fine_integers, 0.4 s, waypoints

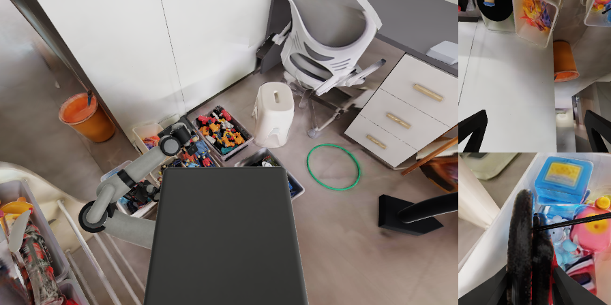R 263 480 280, 15 83 -54, 94 -29 -19, 33. L 393 227 637, 50 50 -71, -72 70 -2, 89. Camera -164 0 1392, 52 -1 -86, 0 -100 1
26266,48011,28029,-18952,-12509,-8575,3334,39327,22710,63735,-9424,22021,3637,8907

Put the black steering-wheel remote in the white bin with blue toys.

25973,48230,28402,-18840,-12516,-8439,0,39325,22707,63723,-9426,22026,3635,8907
